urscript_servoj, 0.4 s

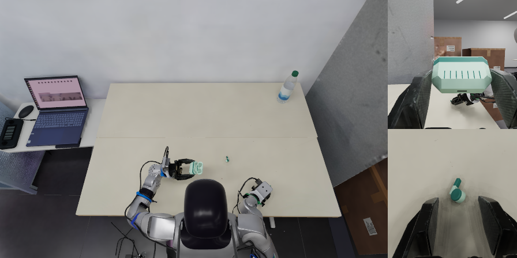R joints 19 -24 10 -37 50 15 -73, 193 -287 19, 52 -66 -54, -78 -63 1, 37. L joints -24 43 -25 3 -68 -11 -76, 232 47 197, -7 -91 40, -100 8 0, 53. Camera -98 26 1049, 52 1 -85, 0 -100 -2
servoj([0.3312, -0.4132, 0.1693, -0.6449, 0.8641, 0.2612, -1.2717]) # right
rq_move(140) # right
servoj([-0.4234, 0.7523, -0.4408, 0.0443, -1.1897, -0.1917, -1.3239]) # left
rq_move(88) # left

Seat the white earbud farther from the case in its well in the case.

servoj([0.3112, -0.3827, 0.1251, -0.5769, 0.8475, 0.2689, -1.1994]) # right
rq_move(143) # right
rq_move(136) # left
